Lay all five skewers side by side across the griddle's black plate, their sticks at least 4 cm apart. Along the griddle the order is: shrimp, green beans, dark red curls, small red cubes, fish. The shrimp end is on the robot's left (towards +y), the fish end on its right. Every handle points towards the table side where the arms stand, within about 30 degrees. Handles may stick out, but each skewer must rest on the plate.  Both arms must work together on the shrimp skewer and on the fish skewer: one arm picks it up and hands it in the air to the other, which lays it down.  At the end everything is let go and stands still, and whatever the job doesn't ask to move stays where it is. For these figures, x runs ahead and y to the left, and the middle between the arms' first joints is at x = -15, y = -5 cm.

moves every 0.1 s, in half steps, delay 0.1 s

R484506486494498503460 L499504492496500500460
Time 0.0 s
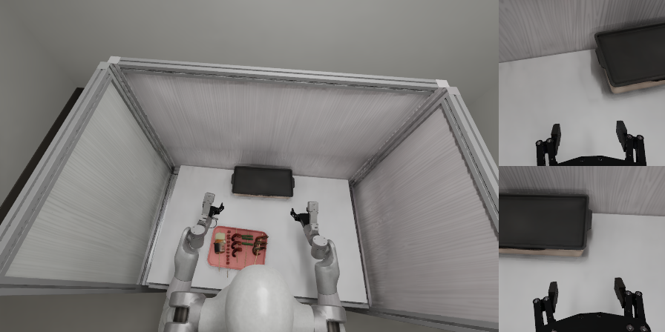C562 R570783346490558581599503510071e589774219 L460785353514560579598502481071e429774231

R466514470487498506460 L498506484494500499460
R451518457483498508461 L497508478492498499461
R442518454481496510481e496500496 L497510474490498499480
R442518452481496510492e532490500 L499510472490498497491e493496491
R472512471488498501500 L498504484e483492494
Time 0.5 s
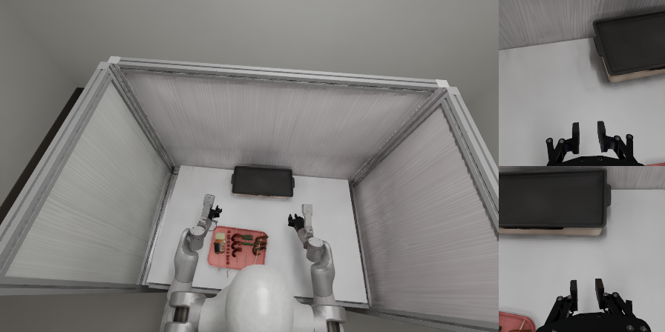C562 R559788336483568571599513511022e587775219 L460787347515566574598498482022e429774229

R471510473488496503500 L494506485494498501500
R455516461483496508500e521494506 L497510478492500501500
R450518453483496506500 L497510472490498499500
R471508473490498503500 L496506482494498501500
R464510470489496505500e502500504 L496506484494500501500
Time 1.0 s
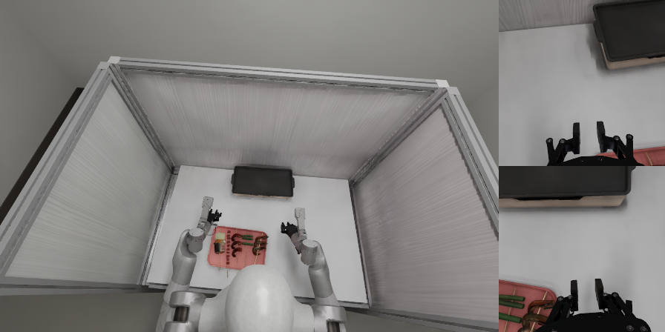C562 R550791327478576562598518512022e590774220 L459789343513570570599497484022e426772228

R455518459483496506500e501500506 L499510478492500499500e471486497
R448518454481496506500 L495510474490498501500
R467508474491498505500 L496506482494500501500
R461508474491498507500e511496509 L500506482494500499500
R453516459485498506500e524494515 L497510476492498499500e479488494
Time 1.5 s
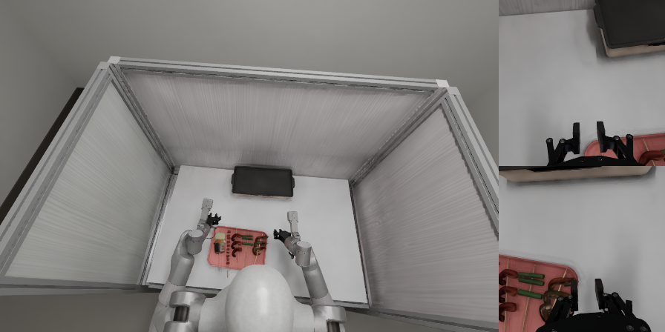C562 R539795318472581551596526511022e589774221 L459791337514575565599495484021e421770227

R450520453482496504500 L495510474490498501500e475486497
R467510474490496503500 L496508484494500501500
R463510476490498503500e568474548 L498506484494500501500
R452516465486498502500e607450584 L499510476492500499500
R459522462487494493500 L499510474492498499500e479486494
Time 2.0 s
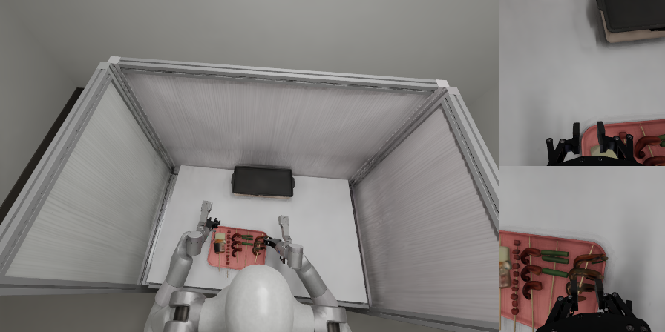C562 R527798309467585540594532509022e595772226 L459793332514579560599493486021e418768227

R478510482493496495500 L496506484494498501500e466478502
R474508483494498497500e536464570 L496506482492500501500
R456514471492498497500e533452595 L497508478492500499500
R450516468491496495500 L497510476492498499500e473480497
R472504487498498496500 L498506484494500499500e458470505
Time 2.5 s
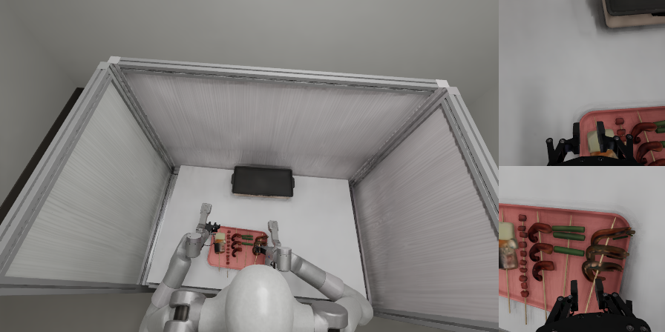C562 R517803300468590530595531507022e608761247 L458795327514583554599491488021e414765226

R466504486496498496500e495466575 L494508483494500503500
R450512470490498497500e483458597 L497510476492500501500
R442510473493496495500 L501512472488500499500e464468504
R462504488 L498506484494498499500e453460512
R462506484496496498500 L492506485494500503500
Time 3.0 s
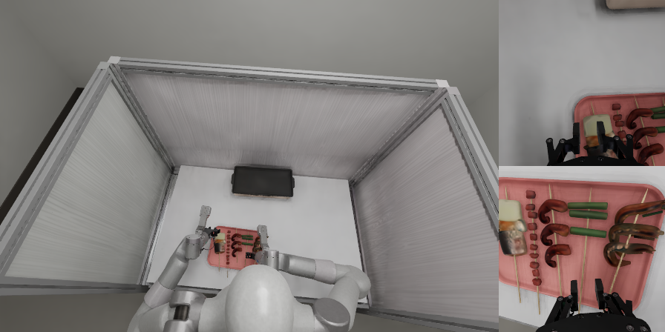C562 R506805293470592523595529506022e605754266 L458798322515586548599489489021e407759226

R452514469490498497500e455480560 L499510474490500499500
R437514463490496497500e440476569 L497510472490500499500e466462506
R460504485 L496506484e459454513
R459506481496496498500 L494508483494500503500
R452514469490498497500e443494533 L499510476492500499500
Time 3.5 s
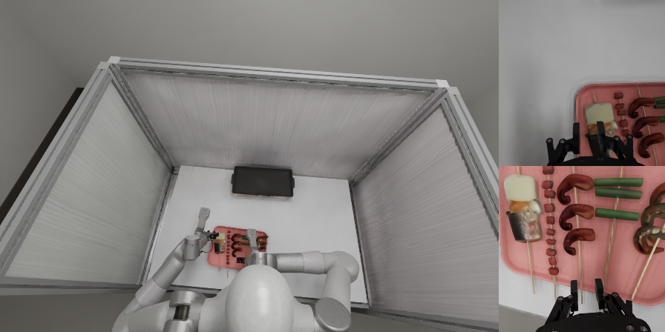C562 R495809286472595516596528506022e593751278 L457800317515590542599488491021e398750228

R443514462488498497500e436492538 L499510476490500499500e473464509
R459508481 L498506484494498499500e470458516
R466506482496498498500 L495504489496500502500
R472508481494498499500e466492518 L500506484494500501500
R472508481494498499500e468486520 L500506486
